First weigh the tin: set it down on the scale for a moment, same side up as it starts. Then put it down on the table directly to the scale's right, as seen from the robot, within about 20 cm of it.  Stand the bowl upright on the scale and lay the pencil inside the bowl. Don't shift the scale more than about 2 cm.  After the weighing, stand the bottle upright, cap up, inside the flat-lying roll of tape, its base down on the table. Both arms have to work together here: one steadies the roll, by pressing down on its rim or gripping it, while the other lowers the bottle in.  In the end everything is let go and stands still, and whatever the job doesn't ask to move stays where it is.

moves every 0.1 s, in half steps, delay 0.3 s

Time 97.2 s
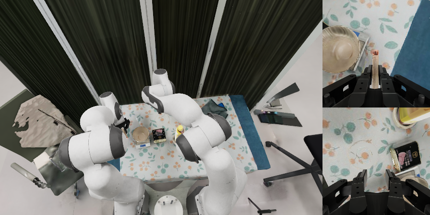C558 R495772410498599485486485402035e539666316 L434787375516595473414500450012e443651302

R540492506506498501500 L581500499
R534494504 L585504499
R530496501 L585506499502496498490
R524498499 L571524498
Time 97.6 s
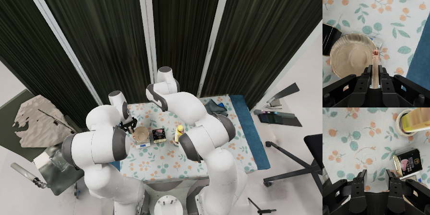C558 R502770413498599487486487402035e541664316 L446787376515595473413500451012e445651302

R520500498 L553540498
R517502496 L532546498502494498490
R515502496 L519548496500494498490
R515502496 L511542495500494498490
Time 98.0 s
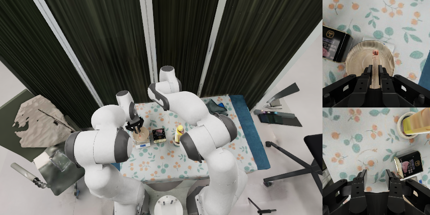C558 R504769414498599487486487402035e542663315 L457788377515595473412501452012e447651303

R515502496 L508534497
R513500495 L510528497
R508500497 L510524497
R504498498 L510520497
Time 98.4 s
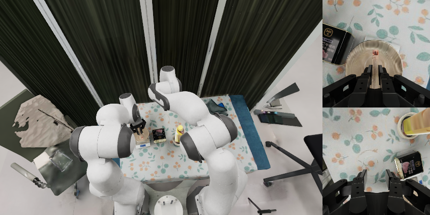C558 R504769414498599488487488402035e543663315 L458794377515595473413500451012e449652308

L510518499
L510516499
L510514499
L510514499
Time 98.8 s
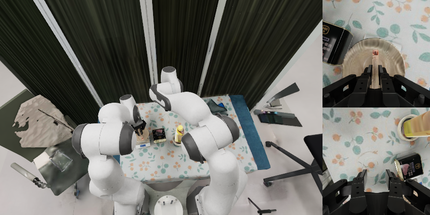C558 R506769413498599489487489401035e544662314 L459798377515595473413500450012e449653310

L510510499
L510506499
L510504499
L508502499
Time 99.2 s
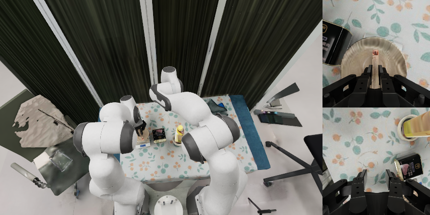C558 R506769413498599489487489401035e544662314 L459799377515595473413500450012e450654312

L506502499
L502502496
L500502496
L498500496
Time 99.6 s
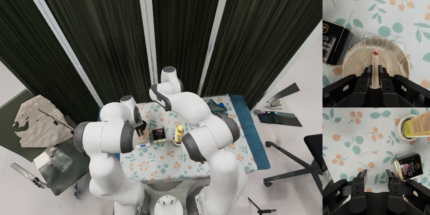C558 R506769413498599489487489401035e544662314 L460800377516595473413501450012e450654312

L496500498
hold
hold
hold
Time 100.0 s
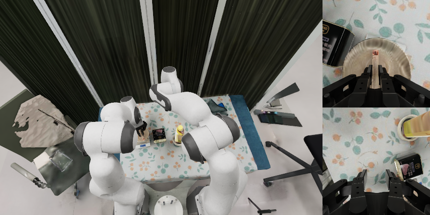C558 R506769413498599489487489401035e544662314 L460800377517595474413502450012e450654312

hold
hold
hold
hold
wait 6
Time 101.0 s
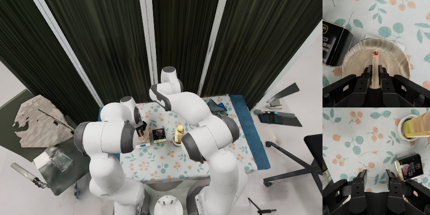C558 R506769413498599489487489401035e544662314 L460800377517595474413502450012e450654312

hold
L500498500502500500514
L500498500502500500514
L500498498500500500514
L500498496500500500506
